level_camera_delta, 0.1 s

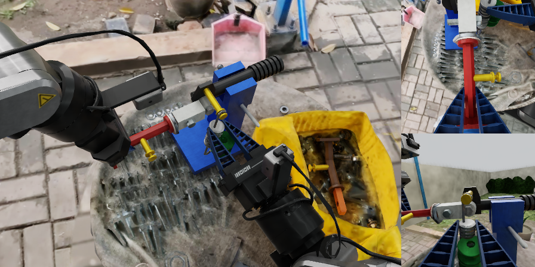R 82 677 396, -59 -11 80, 80 7 60, 27. L -73 671 359, 40 89 22, 49 -1 -87, 16. Camera 849, 6 87 50, 100 -7 0

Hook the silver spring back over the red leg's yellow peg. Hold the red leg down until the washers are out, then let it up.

R491497491476500524489 L501495500498501505484
